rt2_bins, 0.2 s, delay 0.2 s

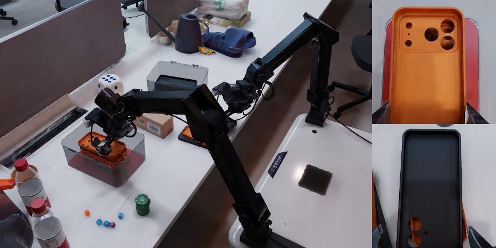R 285 -76 55, 52 -12 -84, -24 -97 -1, 88. L 525 287 82, 48 2 -88, 6 -100 1, 74. Camera -120 866 853, 40 -66 -63, -85 -52 0

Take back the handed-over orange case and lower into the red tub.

0 128 128 128 128 128 128 0 128 128 128 129 128 128 0
